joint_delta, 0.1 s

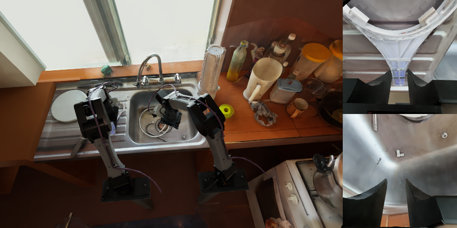R joints 34 124 84 -48 -1 -35, 322 -37 154, 3 4 -100, 93 -36 1, 34. L joints 14 122 86 -57 0 14, 336 324 176, -5 -1 -100, 1 -100 1, 29. Camera -162 12 1085, 52 -2 -86, -8 -100 -2

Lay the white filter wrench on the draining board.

R498543465555506488495 L512511504525500517471
